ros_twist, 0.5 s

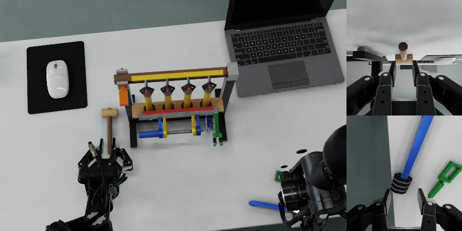R 235 -277 52, 0 -26 -97, 100 4 -1, 47. L 446 193 36, 87 -5 -50, 6 100 1, 29. Camera 93 54 1212, 33 -3 -94, -9 -100 0

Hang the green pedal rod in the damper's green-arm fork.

right_twist: {linear: {x: 0.044, y: -0.021, z: 0.031}, angular: {x: 0.01, y: 0.08, z: 1.93}}
right_gripper: {position: 0.048}
left_twist: {linear: {x: 0.000, y: 0.000, z: 0.000}, angular: {x: 0.00, y: 0.00, z: 0.00}}
left_gripper: {position: 0.030}
